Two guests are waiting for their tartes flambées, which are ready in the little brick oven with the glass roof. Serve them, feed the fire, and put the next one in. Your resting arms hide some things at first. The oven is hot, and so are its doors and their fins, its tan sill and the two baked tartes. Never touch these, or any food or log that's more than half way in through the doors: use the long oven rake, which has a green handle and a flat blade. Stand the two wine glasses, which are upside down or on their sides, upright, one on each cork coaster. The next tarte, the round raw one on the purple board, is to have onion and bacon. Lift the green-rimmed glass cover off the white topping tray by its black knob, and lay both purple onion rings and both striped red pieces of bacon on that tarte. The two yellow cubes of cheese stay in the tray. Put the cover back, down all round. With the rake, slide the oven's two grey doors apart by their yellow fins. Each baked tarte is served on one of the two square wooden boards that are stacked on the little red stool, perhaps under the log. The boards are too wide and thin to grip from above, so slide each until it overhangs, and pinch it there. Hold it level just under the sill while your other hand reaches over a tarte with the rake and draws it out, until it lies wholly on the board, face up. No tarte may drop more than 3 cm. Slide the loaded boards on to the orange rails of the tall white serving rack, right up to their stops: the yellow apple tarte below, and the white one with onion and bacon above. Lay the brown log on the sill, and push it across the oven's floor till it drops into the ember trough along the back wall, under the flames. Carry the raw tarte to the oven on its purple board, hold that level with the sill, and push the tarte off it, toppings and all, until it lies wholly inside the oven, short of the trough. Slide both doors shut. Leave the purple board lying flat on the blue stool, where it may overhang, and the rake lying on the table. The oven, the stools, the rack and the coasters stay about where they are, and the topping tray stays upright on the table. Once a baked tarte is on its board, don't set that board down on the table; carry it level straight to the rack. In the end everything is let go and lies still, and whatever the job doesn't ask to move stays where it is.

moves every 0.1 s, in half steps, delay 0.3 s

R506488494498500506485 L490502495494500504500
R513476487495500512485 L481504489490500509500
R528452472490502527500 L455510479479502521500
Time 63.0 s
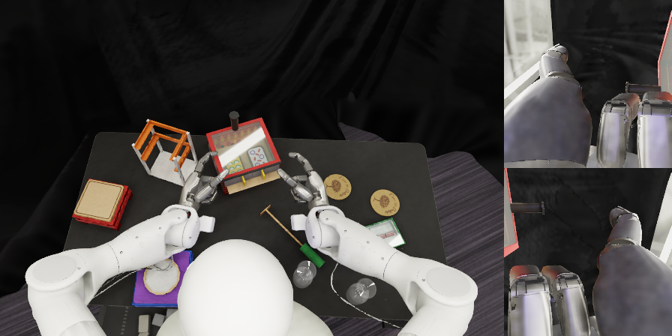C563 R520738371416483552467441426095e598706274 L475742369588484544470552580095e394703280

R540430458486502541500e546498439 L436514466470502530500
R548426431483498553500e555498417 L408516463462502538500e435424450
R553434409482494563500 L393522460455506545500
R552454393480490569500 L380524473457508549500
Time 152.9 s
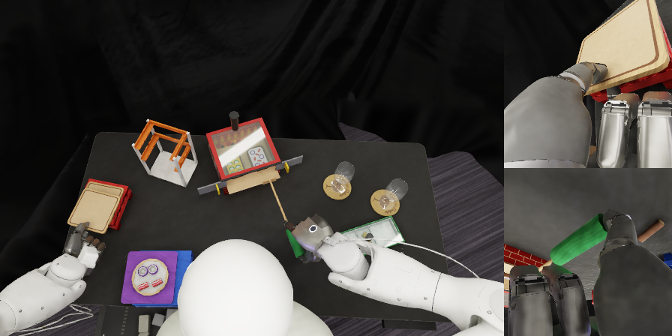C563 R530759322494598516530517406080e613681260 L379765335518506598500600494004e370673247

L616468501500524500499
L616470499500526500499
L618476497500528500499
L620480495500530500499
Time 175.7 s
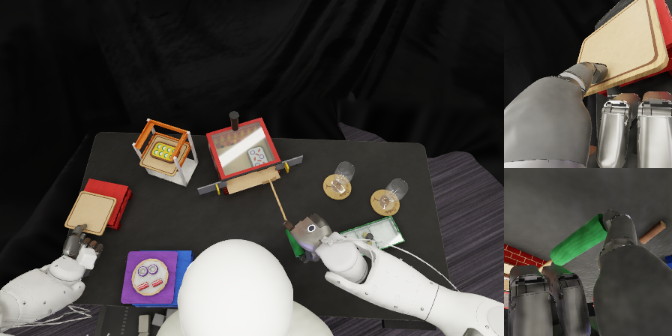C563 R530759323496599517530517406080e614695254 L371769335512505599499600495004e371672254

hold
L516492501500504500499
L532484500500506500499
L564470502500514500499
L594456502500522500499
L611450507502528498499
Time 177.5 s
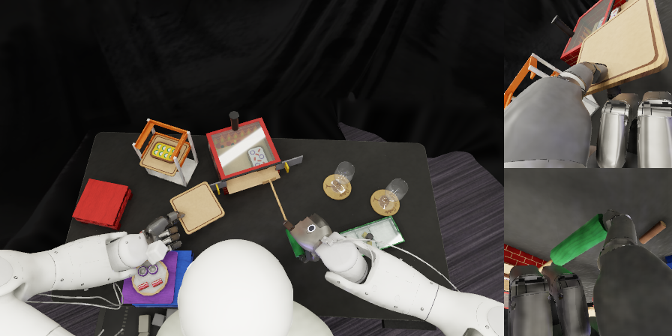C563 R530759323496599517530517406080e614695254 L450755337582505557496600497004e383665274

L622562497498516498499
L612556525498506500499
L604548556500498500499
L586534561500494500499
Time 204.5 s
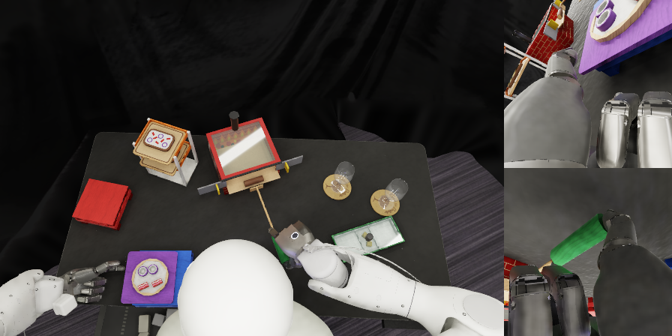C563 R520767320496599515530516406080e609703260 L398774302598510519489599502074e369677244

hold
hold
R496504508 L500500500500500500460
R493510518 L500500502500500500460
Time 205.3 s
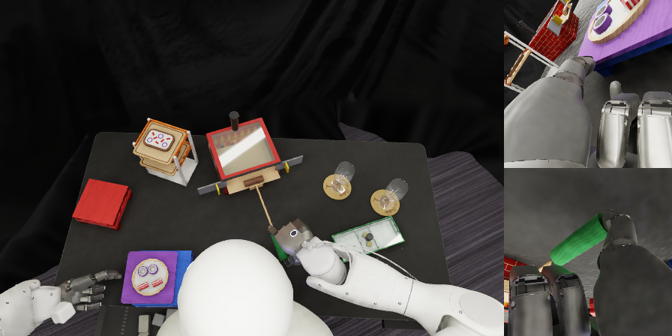C563 R519768323497599516530516406080e607704262 L398774299597506524495600499033e369677243

R481498547e475520524 L532500502
R479498551e471520526 L520500501
R479500551 L510500499
R479498553
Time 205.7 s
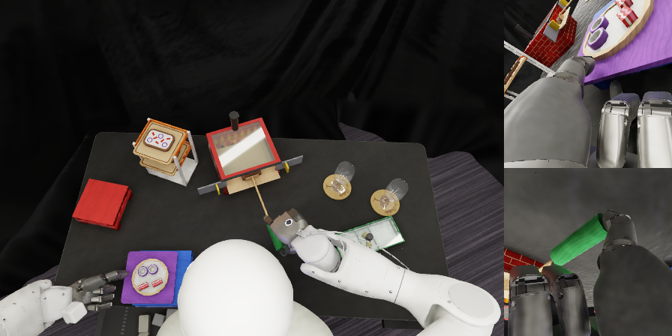C563 R516768331497599516531517406080e603706267 L405774299597506524495600498033e369677242

R479500553
R479498553
R477498553
R477498553
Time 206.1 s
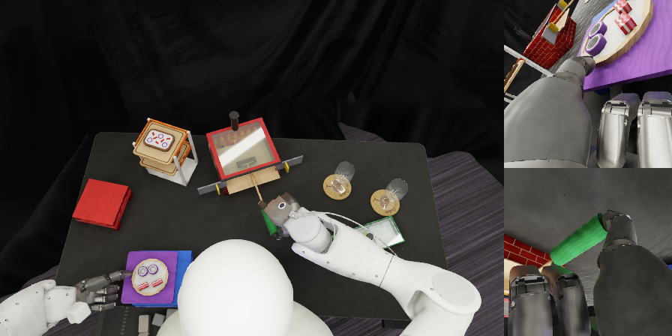C563 R512768343497599516531517406080e597708273 L407774299597506524495600498033e369677242

R479498547
R483498545
R486498537
R486498529
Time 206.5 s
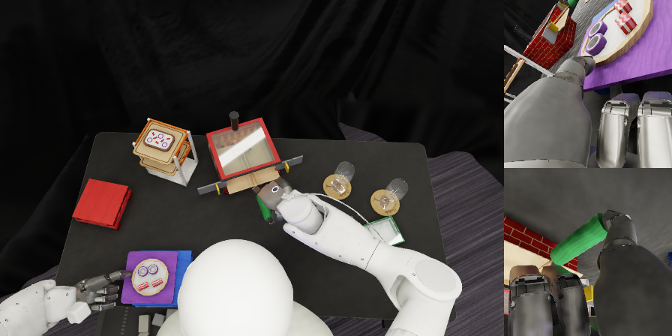C563 R508768355497599516530516406080e589709280 L407774299597506524495600498033e369677242

R496492500
R506484474
R524488434
R536494402
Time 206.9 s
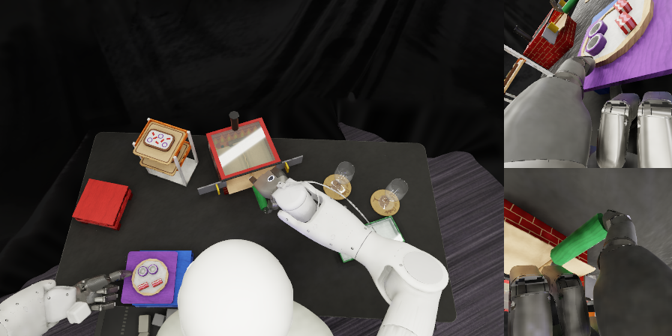C563 R505768361496599516531517406080e585708283 L407774299597506524495600499033e369677242

R543498385
R545498381
R549498383
R553496389
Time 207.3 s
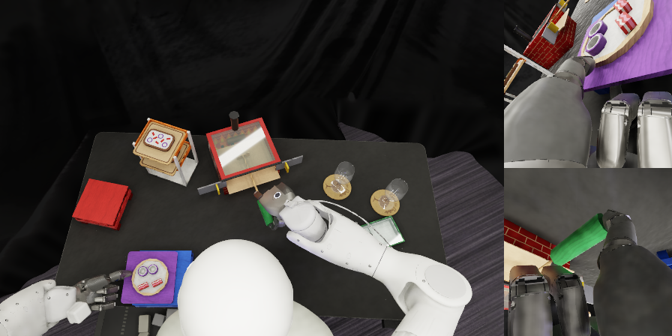C563 R512765341496599517531517406080e597707273 L407774299597506524495600499033e369677242

R579488415500490500490
R607480442500480500490
R619476453500478500490
R622474457500476500490
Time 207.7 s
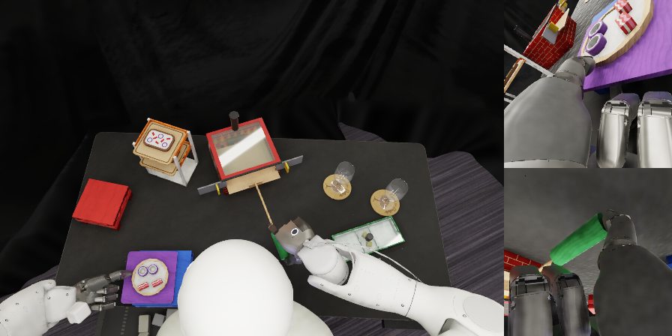C563 R522764320496599516533517407080e610702257 L407774299597506524495600499033e369677242

R616474461500478498490
R608476464500480498490
R575482474500484500490
R547490485502492500490
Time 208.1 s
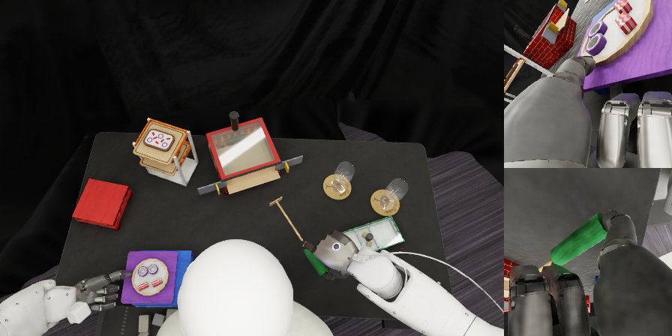C563 R549758308492599514551516416080e620685232 L407774299597506524495600499033e369677242

R520496495
R506498500
hold
hold
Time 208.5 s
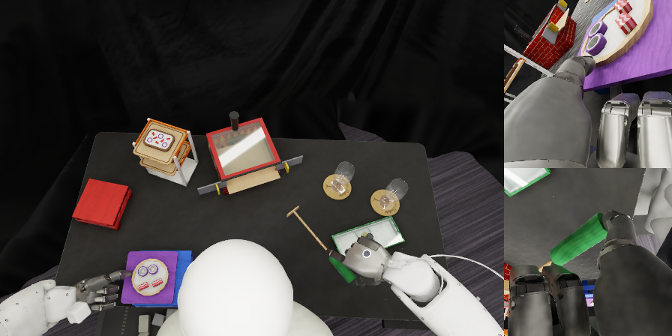C563 R560755304491599514558517420079e620678222 L407774299597506524495600499033e369677242

hold
L500500500500500500469
L500500500500500500469
hold
hold
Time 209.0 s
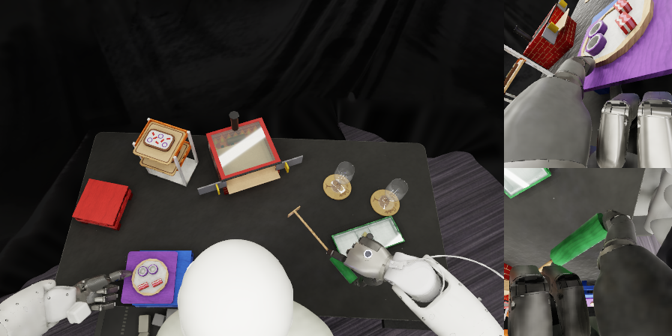C563 R561755304492599514558517420079e620678221 L407774299597506524495600499019e369677242

hold
hold
hold
hold
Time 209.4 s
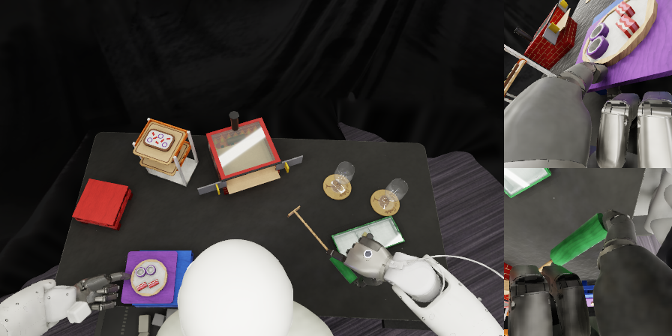C563 R560755304491599515558517420079e620678221 L407774299597505524495600499004e369677241

L498490500
L494478500
L492472502
L492472502
L496484502
L500496500
hold
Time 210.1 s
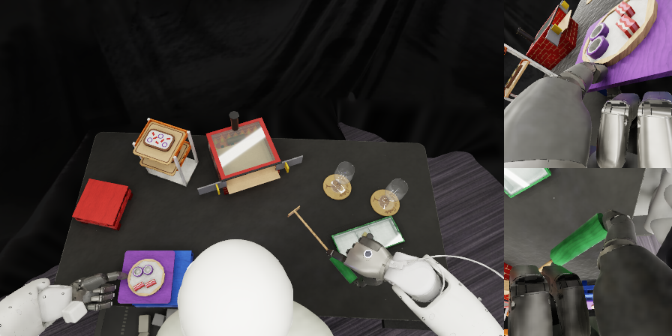C563 R560755304491599515558517420079e620678221 L406770299597506524494600498004e368676237

hold
L502496502
L502496502
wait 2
L506494504
L514490507
L529478512500498500500
L541468518500496500500
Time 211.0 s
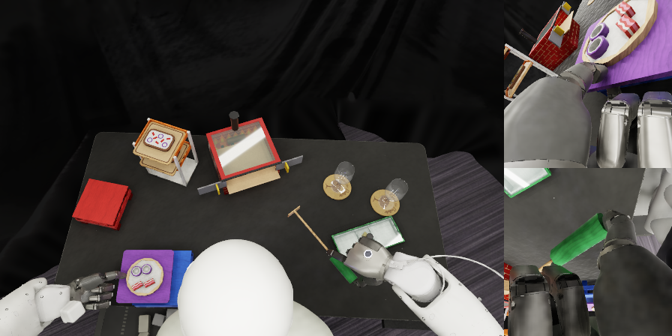C563 R560755304491599515558517420079e620678221 L406769299597506524494600498004e368675235

L560462526500494500500
L576458534500494502500
L589464541500494500500
L595472546
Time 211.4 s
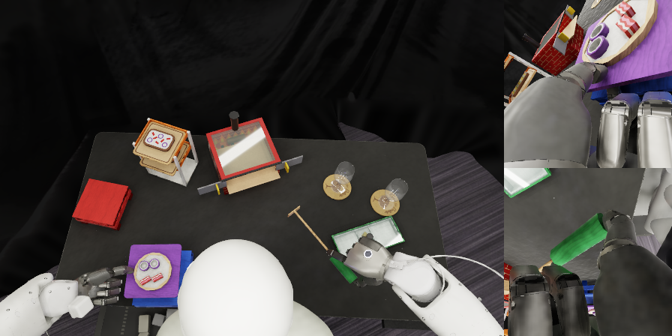C563 R560755304491599515558517420079e620678221 L416762303596506527495600498004e368675233

L599486550500494500500
L601496552500492502500
L601504552500492500500
L601508552500490500500
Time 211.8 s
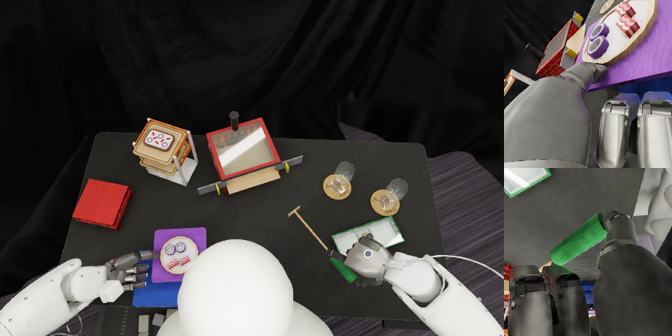C563 R560755304491599515558517420079e620678221 L433757311595506530495600498004e369675238

L603518548500488500500
L603526546500488500500
L601534542500486500500e558552591
L603538540500488500500e565562580
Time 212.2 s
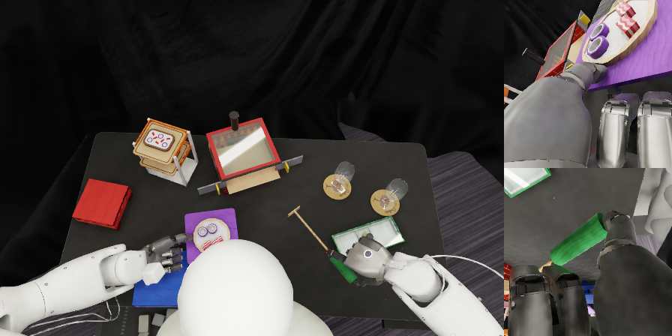C563 R560755304491599515558517420079e620678221 L455758323592506539494600498004e374678259

L603542540498488500500
L603540540500488500500
L596536538500492500500
L590534537500492500500
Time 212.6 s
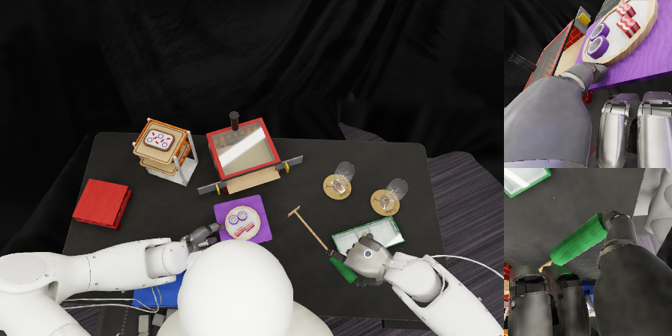C563 R560755304491599515558517420079e620678221 L477765333587506548495600497004e387688279

L572522538
L556512535
L535506524
L521504513
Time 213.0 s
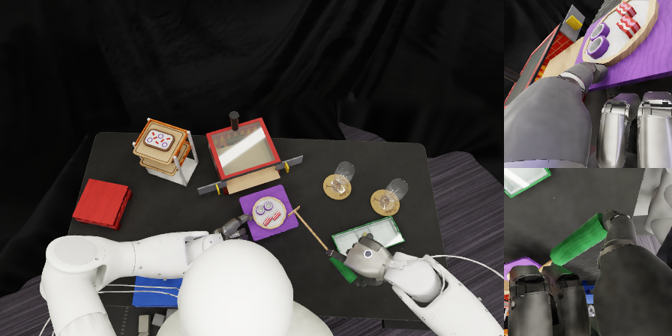C563 R560755304491599515558517420079e620678221 L496772343583506555495600497004e403699290

L508502508
hold
hold
hold
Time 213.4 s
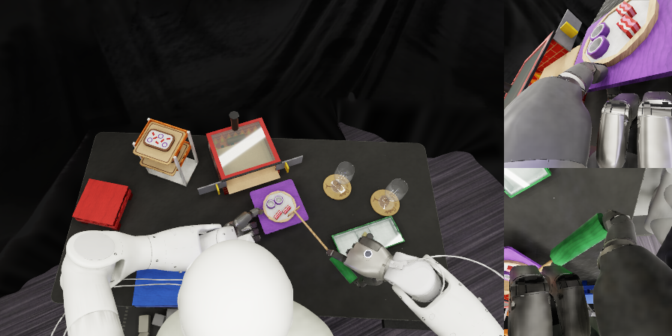C563 R560755304491599515558517420079e620678221 L503774347583506555495600497004e410701293

R492514492498502500490 L494500504
R485528487496504500490 L491500511498500498500
R479542481496506502490 L489500515
R474552475496510502490 L489500515498500498500
R481540489498506500490 L494500508
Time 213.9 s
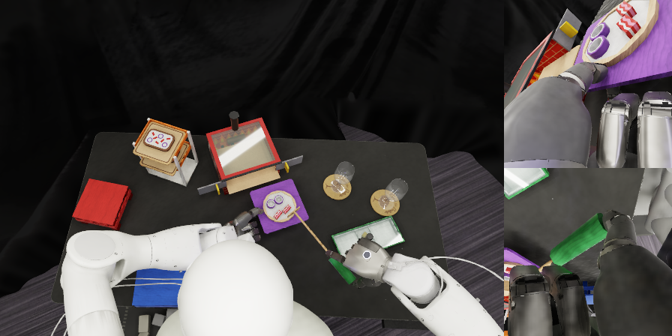C563 R560757303491599514557516419079e620679222 L502774348583506555495600496004e410701293

R490528503
R491516513
R487504519
R485500525
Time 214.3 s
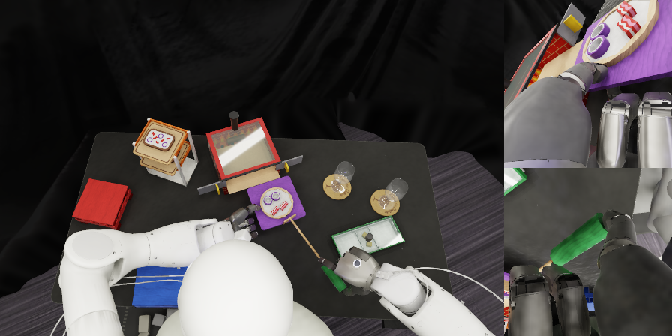C563 R556766300491599512552515416079e620681225 L501774350583506555496600495004e410701293

R486500527
R486500529
R484500531
R480500533
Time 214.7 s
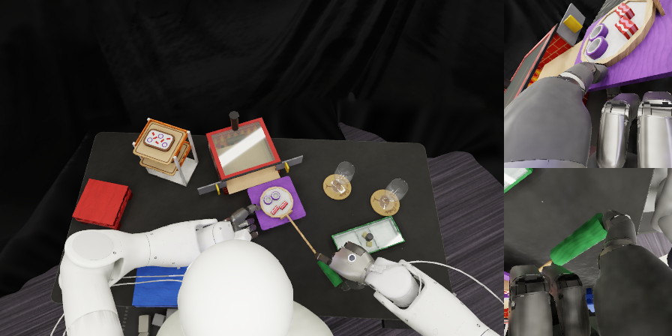C563 R553767305491599512553515416079e620684230 L501774350583506555496600495004e410701293

R476500535
R474500536
R472500536
R472500536
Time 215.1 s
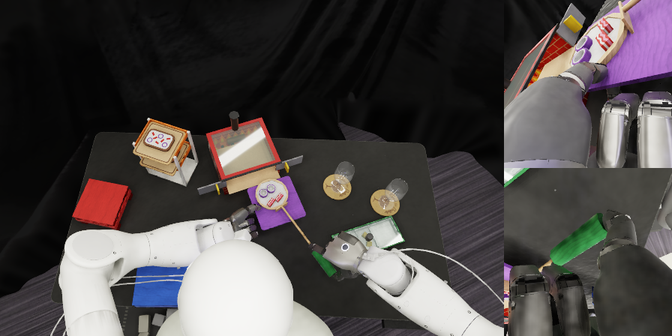C563 R550767312491599512553515416079e619688236 L501774350583506555496600495004e410701293

R474500536
R474500538
R474500538
R474500536
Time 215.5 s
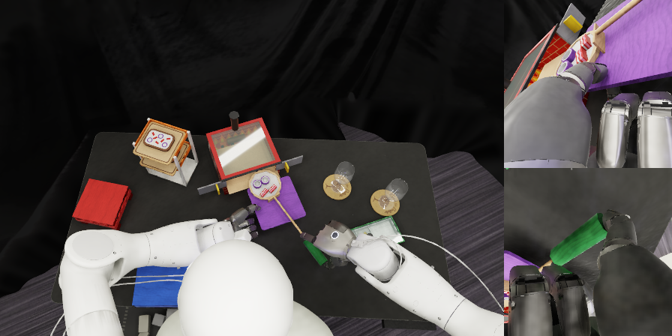C563 R543767320491599512553515416079e617693245 L501774350583506555496600495004e410701293

R474500536
R472502536
R472502536
R476502535
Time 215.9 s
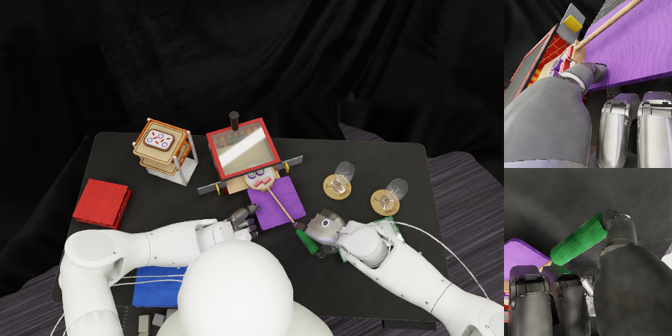C563 R539767328491599512553515416079e614697252 L501774350583506555496600495004e410701293

R476502533
R476500531
R476500531
R478500529
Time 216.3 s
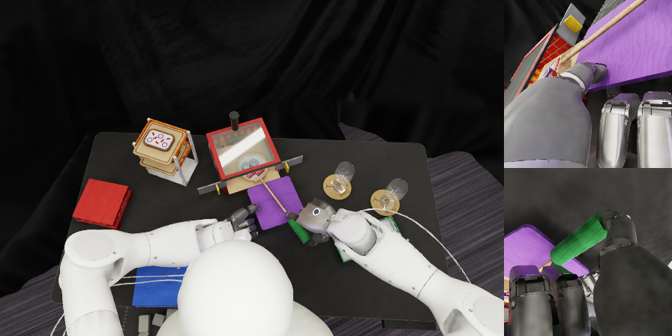C563 R533768336491599512552515416079e610700260 L501774350583506555496600495004e410701293

R479500523e484496529
R496490500e500488506
R513480479
R511484449498516500490
